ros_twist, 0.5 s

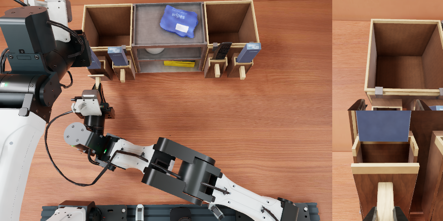R 366 237 110, 100 -2 -4, -2 -100 -1, 11. L 401 235 311, 81 -1 -59, 0 -100 2, 34. Camera 65 27 783, 32 1 -95, -1 -100 -2

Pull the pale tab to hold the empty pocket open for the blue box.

right_twist: {linear: {x: 0.000, y: 0.000, z: 0.000}, angular: {x: 0.00, y: 0.00, z: 0.00}}
right_gripper: {position: 0.008}
left_twist: {linear: {x: 0.026, y: -0.006, z: -0.084}, angular: {x: 0.01, y: 0.10, z: 0.00}}
left_gripper: {position: 0.000}
